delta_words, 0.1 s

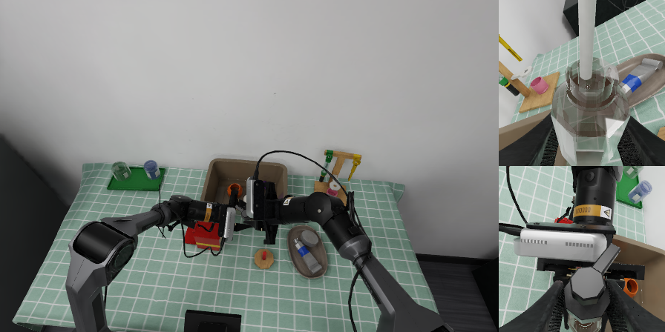R 6 598 348, -66 67 33, 1 -43 90, 32. L 24 713 403, 95 31 5, -11 47 -88, 40. Camera 872, 1 76 65, 100 -1 0

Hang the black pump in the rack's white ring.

R up 5 near 5 ccw 1 close 32 L left 1 down 6 away 4 tipleft 1 close 40
